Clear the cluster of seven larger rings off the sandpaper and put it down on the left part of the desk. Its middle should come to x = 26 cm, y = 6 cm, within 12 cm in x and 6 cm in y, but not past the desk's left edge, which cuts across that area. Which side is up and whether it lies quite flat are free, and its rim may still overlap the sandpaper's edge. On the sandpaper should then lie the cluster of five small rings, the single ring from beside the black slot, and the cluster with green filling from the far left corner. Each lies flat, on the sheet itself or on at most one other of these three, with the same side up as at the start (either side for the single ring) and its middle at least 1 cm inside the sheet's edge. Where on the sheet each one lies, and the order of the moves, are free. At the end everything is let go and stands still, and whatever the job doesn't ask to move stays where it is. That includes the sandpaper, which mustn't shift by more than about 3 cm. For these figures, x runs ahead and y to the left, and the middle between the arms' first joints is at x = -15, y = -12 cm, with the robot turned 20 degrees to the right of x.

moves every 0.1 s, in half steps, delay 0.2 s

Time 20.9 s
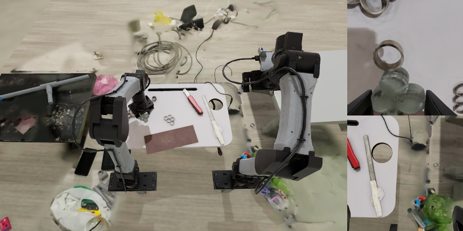C559 R576635362500588547600499503098 L464695364500600495580503561049

L535486452508484499490
L533490452508484499490
L538496442506482498490
L547498427506482498490
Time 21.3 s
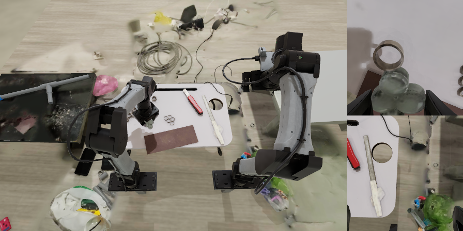C559 R576635362500588547600499503098 L470694354500600495575503566049

L535496452508484499490
L529512458508484499490
L527526460506486498490
L527532452504488498490
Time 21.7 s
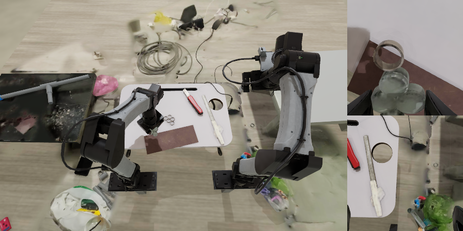C559 R576635362500588547600499503098 L476695345499600496571503570049

L523524459504488498490
L516514473504490498490
L511514485506492498490
L509516491506496496490
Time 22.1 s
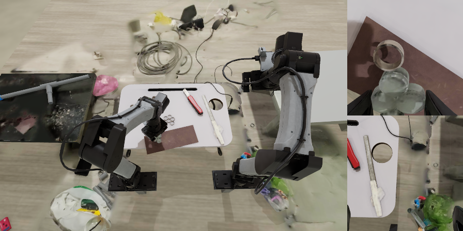C559 R576635362500588547600499503098 L479700339499600496568503573049

L505518490
L505518490
L505516490
L505514488
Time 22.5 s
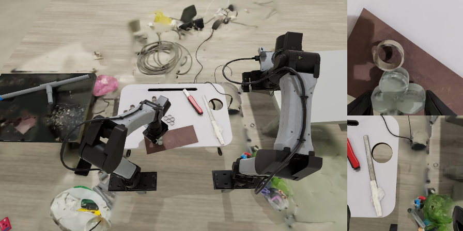C559 R576635362500588547600499503098 L480703338499600497566502575049

L503516490
L503518490
L503516490
L501510490
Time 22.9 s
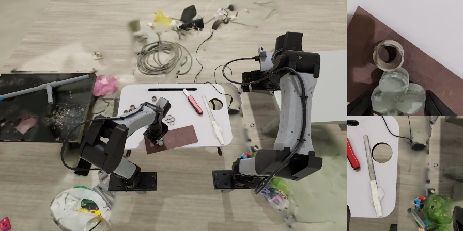C559 R576635362500588547600499503098 L481706338500600499566501575049

L503506492
L503504492
L503504492
L503504492
L502502494
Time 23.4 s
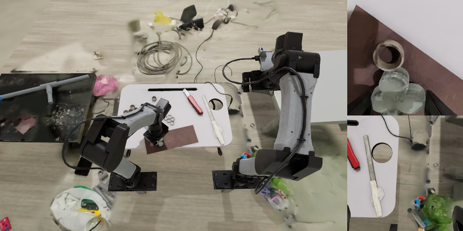C559 R576635362500588547600499503098 L481707338500600498566501575049

hold
hold
hold
hold
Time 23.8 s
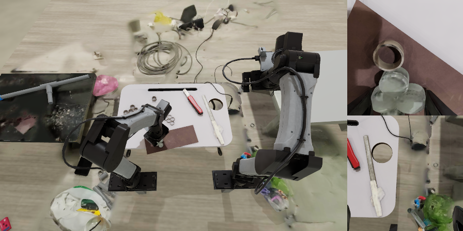C559 R576635362500588547600499503098 L481708336500600498566502575049

hold
hold
hold
hold
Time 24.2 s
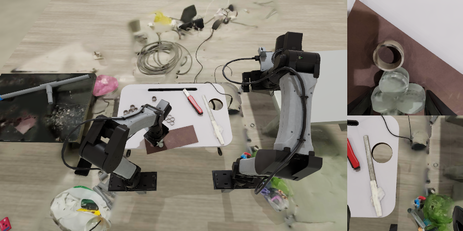C559 R576635362500588547600499503098 L481707337500600499566501575049

L500500500500500500525
L500500500500500500525
L500500500500500500521
hold
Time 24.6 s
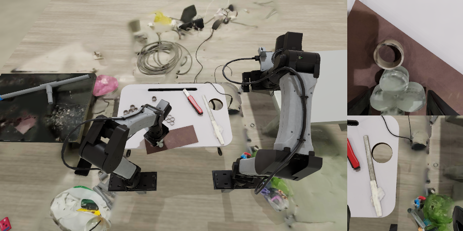C559 R576635362500588547600499503098 L481707337500600499566501575062

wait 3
L504478504
L507454511
L525434548
L546424593508500497500
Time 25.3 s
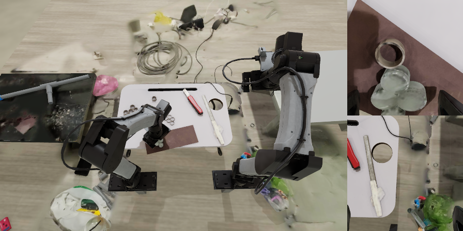C559 R576635362500588547600499503098 L481707336500600498566501575073

L549448605506500496500
L540476595
L534492586
L524494566
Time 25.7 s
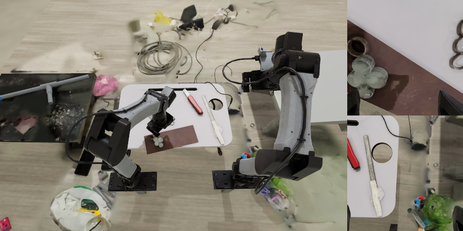C559 R576635362500588547600499503098 L487697347501600500566500575073

L520502565500502500500
L518506563
L518512565
L514510557
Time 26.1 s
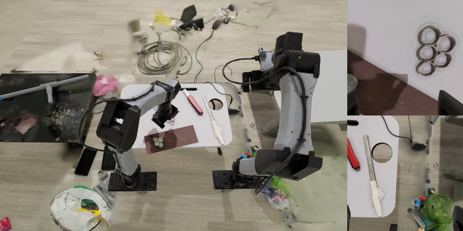C559 R576635362500588547600499503098 L492697357500600499566500575073

L513508549
L507504539
L502510528
L500514524
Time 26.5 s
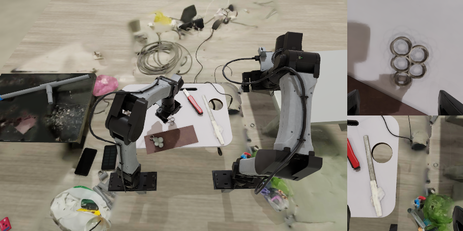C559 R576635362500588547600499503098 L495699364500600499567500575073

L499518522
L499518522
L501518522
L499520520
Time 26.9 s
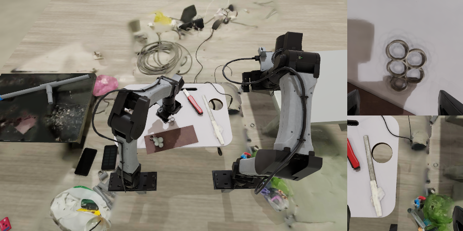C559 R576635362500588547600499503098 L495701365500600498567501575073

L497518518
L497512514
L495510514
L495508514
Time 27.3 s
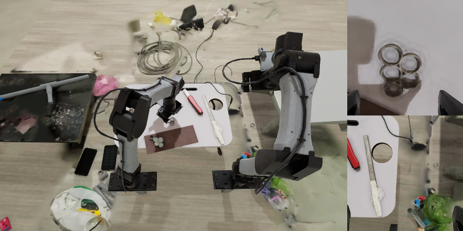C559 R576635362500588547600499503098 L496703367500600499567501575073

L495508512
L495508512
L497504512
L501498512
L503496510
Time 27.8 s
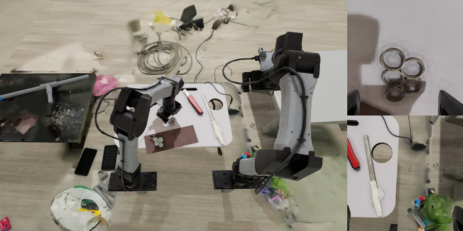C559 R576635362500588547600499503098 L495704367500600497567502575073

L502498504
hold
hold
hold
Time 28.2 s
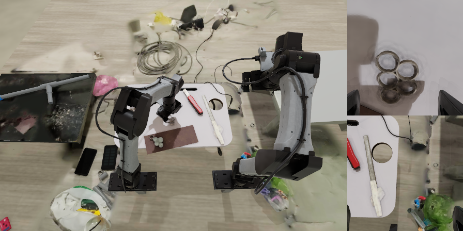C559 R576635362500588547600499503098 L495704368500600498567501574073

L498510500
L496516500500502500500
L492520495
L491522489
L489528483496500504500
L489530479494500504500
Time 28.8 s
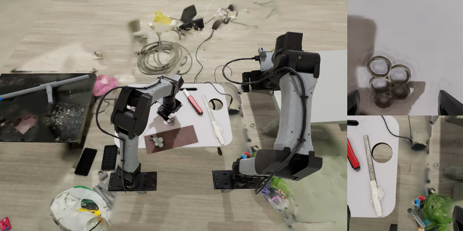C559 R576635362500588547600499503098 L496705370501600501567498574073

L489530477492500503500
L489528479492500503500
L489524479494500504500
L489518477494500504500
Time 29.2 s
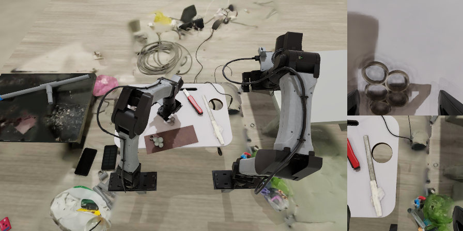C559 R576635362500588547600499503098 L496707371502600501567498574073

L489516477494500504500
L489514479494500504500
L491514479494500504500
L491512479494500504500
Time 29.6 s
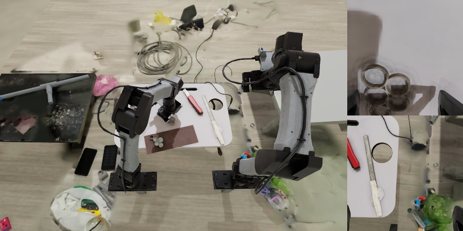C559 R576635362500588547600499503098 L496708371501600501567498574073

L493510484
L497506490
L498502494
hold
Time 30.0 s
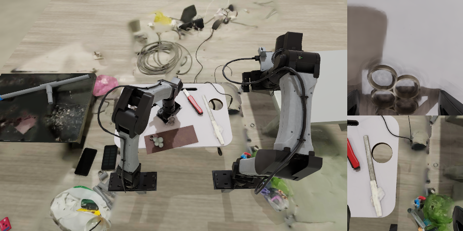C559 R576635362500588547600499503098 L495709369500600499567500574073

hold
L500500498500500500460
L500500498500500500460
L500498500500500500460
